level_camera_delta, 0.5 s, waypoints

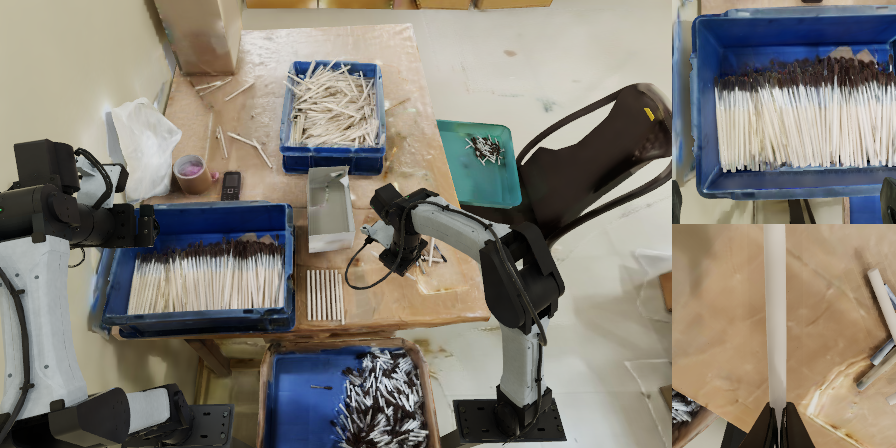R 157 870 444, 3 100 0, 66 -2 75, 5. L -358 596 376, -1 88 48, 100 -1 4, 98. Camera 950, 1 84 55, 100 -1 0

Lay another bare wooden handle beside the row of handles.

R380515451517585510496 L500500500500500500501
